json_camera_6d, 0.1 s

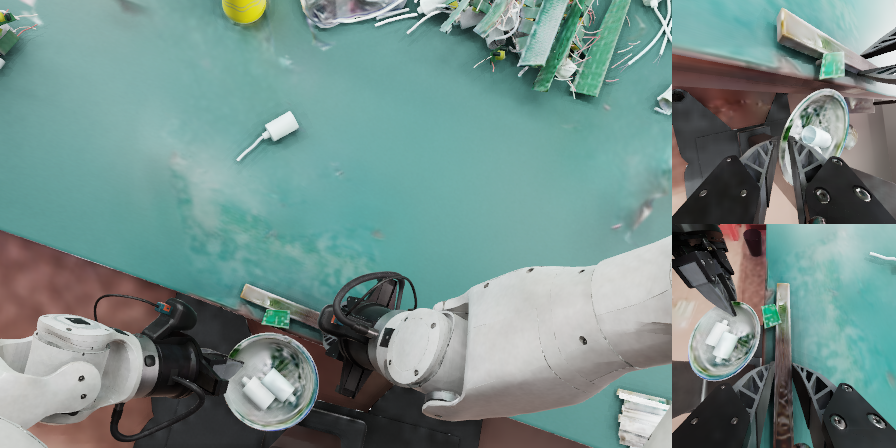R 1 135 839, -46 2 89, 36 -91 20, 20. L -142 193 873, 58 16 80, 76 22 -60, 9. Camera 866, 0 -23 -97
{"right": {"position": [0.001, 0.135, 0.839], "rotation": [-0.812, -0.414, -0.411, 0.362, -0.910, 0.202], "gripper": 0.020}, "left": {"position": [-0.142, 0.193, 0.873], "rotation": [0.273, -0.962, -0.011, 0.764, 0.224, -0.604], "gripper": 0.009}}

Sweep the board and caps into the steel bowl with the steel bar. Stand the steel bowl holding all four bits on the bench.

{"right": {"position": [-0.012, 0.168, 0.832], "rotation": [-0.812, -0.415, -0.410, 0.355, -0.909, 0.217], "gripper": 0.000}, "left": {"position": [-0.142, 0.191, 0.873], "rotation": [0.272, -0.962, -0.011, 0.765, 0.223, -0.605], "gripper": 0.000}}
